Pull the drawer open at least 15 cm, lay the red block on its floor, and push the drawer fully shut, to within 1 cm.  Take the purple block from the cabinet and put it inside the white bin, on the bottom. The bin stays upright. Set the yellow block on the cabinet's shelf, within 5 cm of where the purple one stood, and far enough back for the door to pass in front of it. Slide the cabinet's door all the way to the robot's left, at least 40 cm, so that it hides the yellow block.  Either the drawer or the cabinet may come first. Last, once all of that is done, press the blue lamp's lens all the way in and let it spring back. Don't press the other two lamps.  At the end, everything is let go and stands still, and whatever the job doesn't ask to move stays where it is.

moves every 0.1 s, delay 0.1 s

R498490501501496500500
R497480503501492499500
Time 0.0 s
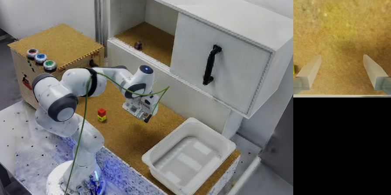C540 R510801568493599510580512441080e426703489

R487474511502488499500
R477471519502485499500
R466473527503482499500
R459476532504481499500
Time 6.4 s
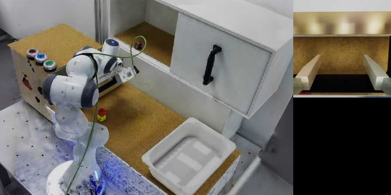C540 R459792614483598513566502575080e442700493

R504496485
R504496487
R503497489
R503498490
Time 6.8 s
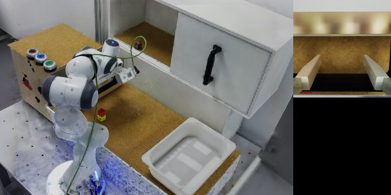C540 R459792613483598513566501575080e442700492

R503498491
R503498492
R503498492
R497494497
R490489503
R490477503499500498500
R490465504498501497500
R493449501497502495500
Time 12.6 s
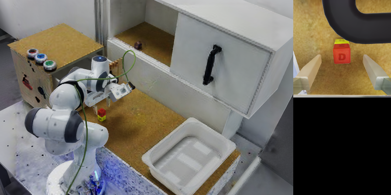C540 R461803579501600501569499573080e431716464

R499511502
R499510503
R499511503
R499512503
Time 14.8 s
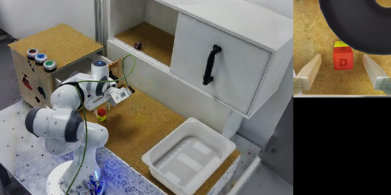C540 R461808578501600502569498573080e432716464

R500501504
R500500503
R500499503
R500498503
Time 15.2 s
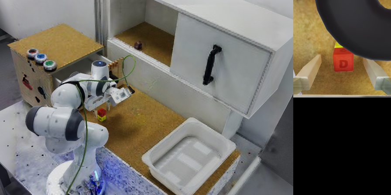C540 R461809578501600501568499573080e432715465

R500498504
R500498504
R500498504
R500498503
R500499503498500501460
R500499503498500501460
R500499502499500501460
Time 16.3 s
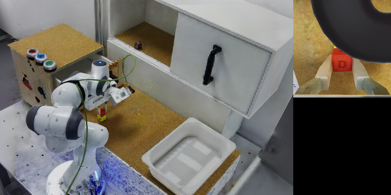C540 R461809579501600501568499573034e432714466

R500487502
R500474502
R502453502
R504436502
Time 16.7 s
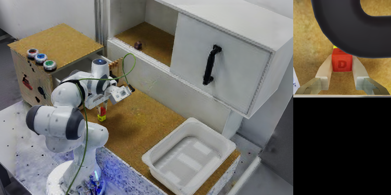C540 R461804580500600500568500573034e432714466

R506423503
R508417502500499500490
R506419508
R505422514
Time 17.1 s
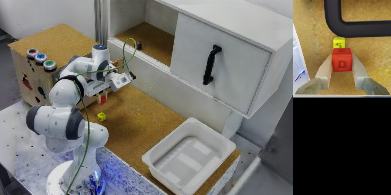C540 R461782582500600501568499573034e432714466

R498433529
R491444543
R485460550496499501490
R481473552495499502490
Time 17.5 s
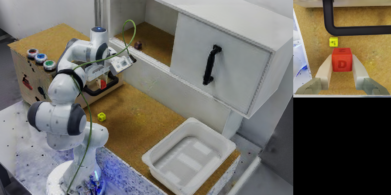C540 R460763591503600504567495574034e434710472

R480480550495499503490
R484486536496500504490
R483487534497500504490
R480487533498501504490
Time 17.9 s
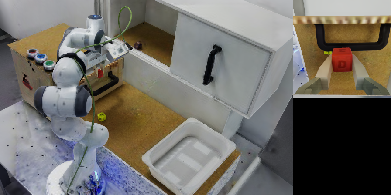C540 R455759605503600501566497575034e437703486

R476486536498501503490
R480488529498501503490
R479491532498500503490
R478494534498500504490
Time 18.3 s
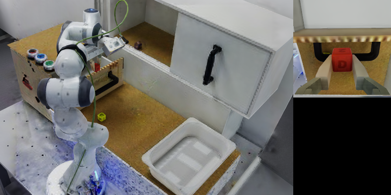C540 R449756615503600501566497575034e438700495

R475495538498501504490
R479496531498501504490
R479501533499501503490
R479507534499501503490
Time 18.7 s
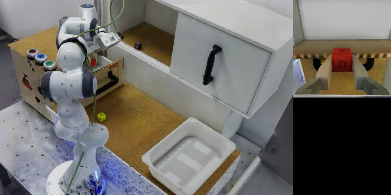C540 R442756624503600500565498576034e439698504

R480508532500501503490
R483519528499501503490
R487529524499501503490
R492528517
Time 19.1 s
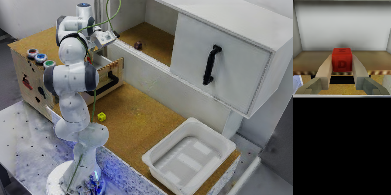C540 R436762632502600500565499576034e440697512

R496534510
R500539503
R502545498
R503535495
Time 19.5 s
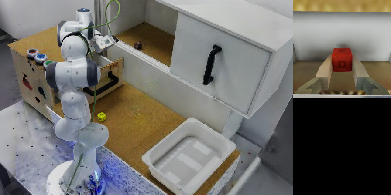C540 R435773636501600499565500576034e440697517

R503537494
R503535494
R503535495
R502531495
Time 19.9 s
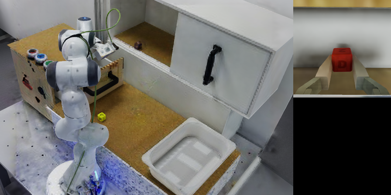C540 R435784636501600499565500576034e441697519

R502527495
R502522496
R502517497
R503514497
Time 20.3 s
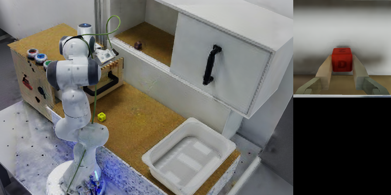C540 R435792635501600499565500576034e441697520

R503509497
R503508497
R502508498
R502509498
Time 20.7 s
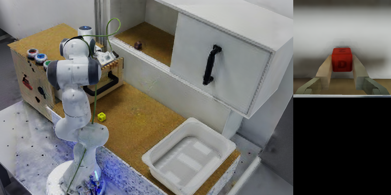C540 R435795635501600499565500576034e441697521

R502511498
R502510498
R503507498
R503503498
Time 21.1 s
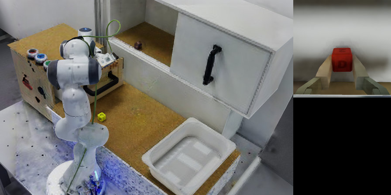C540 R435797635501600499565500576034e441697521

R503501497
R503500497
R503500497
R503500497
R503500497
R503500497
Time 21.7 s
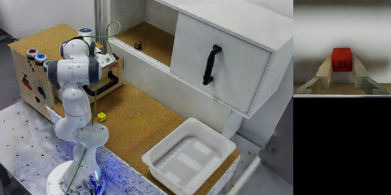C540 R435798635501600499565500576034e441697522

R503499498
R503499498
R503499497
R502499497
R502499497
R502499497
R502499497
R502499497
R502499497
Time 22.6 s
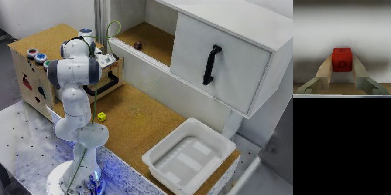C540 R435798635500600499566500575034e441697522

R502499497
R502499497
R502499497
R501499498
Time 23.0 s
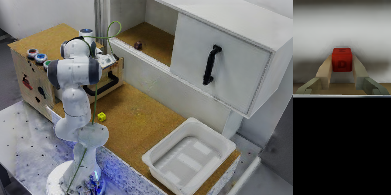C540 R436798635500600499566501575034e441697521

hold
hold
hold
hold
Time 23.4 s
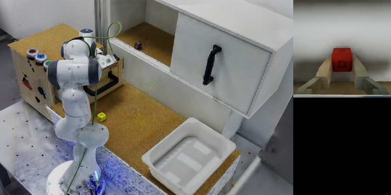C540 R436798634500600499566501575034e441697521

R499498501500499500540
R499498501500499500540
R499498501500499500539
R499498501500499500520
R499497501501499500505
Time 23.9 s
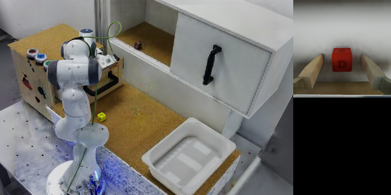C540 R436798634500600499566501575078e441697521

R499496501
R499484501
R499472500
R500451500
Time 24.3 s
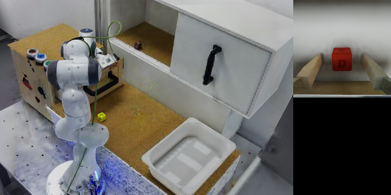C540 R436796634500600500566500575079e441697519

R501434499
R503422498
R506419497
R514431490
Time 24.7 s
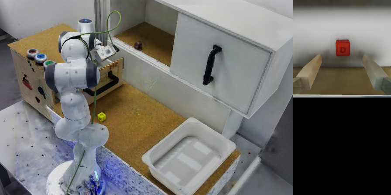C540 R436776633500600501566499575079e440697513

R522444484
R530466477
R535481473
R536490470
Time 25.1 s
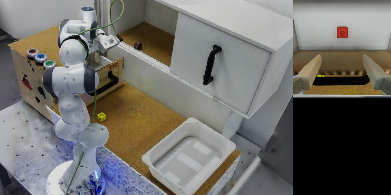C540 R442762628500600501565499576079e440697508

R537499468
R537505465
R529507470
R523517475
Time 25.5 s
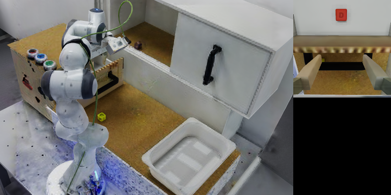C540 R454762619499600501565500576079e439698501

R518527481
R511537490
R506544497
R497535506
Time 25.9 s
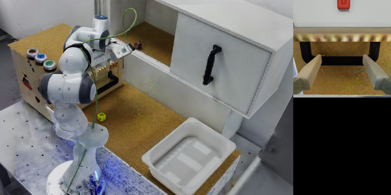C540 R457770615498600500566501575079e439699497

R490524512
R483511519
R478504525
R473502531
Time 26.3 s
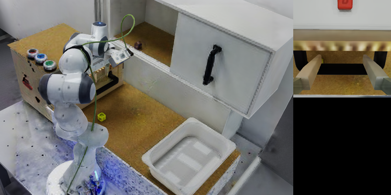C540 R454776616500600501565499576079e438699498

R470501537
R466501543498502500500
R460501548
R456501552
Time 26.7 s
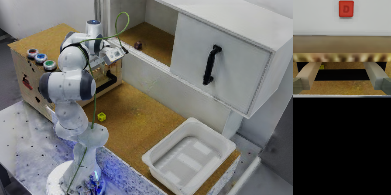C540 R447776622501600501565499576079e438698502

R464501545
R464501545
R464501545
R463501546
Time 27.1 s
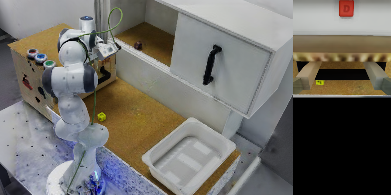C540 R438776630501600501565499576079e439697510

R470502540
R471502539
R474502536
R478502532
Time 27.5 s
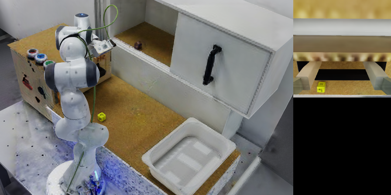C540 R430776637499600501565500576079e440697517

R480502530
R482502529
R484502527
R487502524
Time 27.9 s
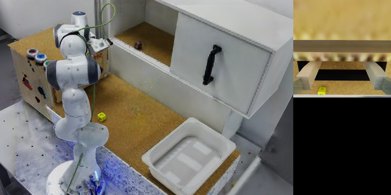C540 R425776641498600501565501576079e440697522

R489502523
R490502521499501498500
R491502521499501497500
R490503521498501497500
